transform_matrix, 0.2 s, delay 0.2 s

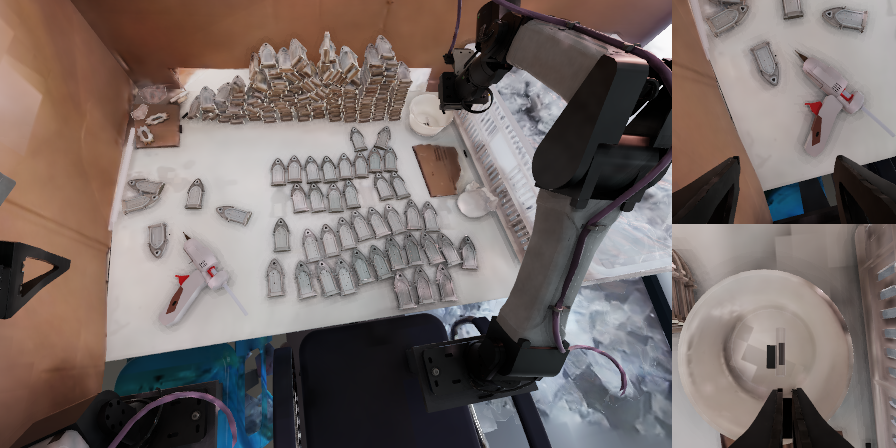R 553 -371 89, 41 -3 -91, -8 -100 -1, 4. L 197 300 243, 40 -10 -91, -25 -97 0, 50. Camera 72 -1 548, 40 -12 -91, -15 -99 6
right matrix: 0.907 -0.075 0.415 0.553 -0.071 -0.997 -0.027 -0.371 0.415 -0.005 -0.910 0.089; gripper: 0.004
left matrix: 0.881 -0.249 0.403 0.197 -0.227 -0.969 -0.102 0.300 0.416 -0.001 -0.910 0.243; gripper: 0.050

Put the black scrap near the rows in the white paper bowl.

right matrix: 0.905 -0.081 0.418 0.569 -0.074 -0.997 -0.032 -0.371 0.419 -0.002 -0.908 0.060; gripper: 0.000
left matrix: 0.880 -0.249 0.404 0.197 -0.227 -0.969 -0.103 0.300 0.417 -0.001 -0.909 0.243
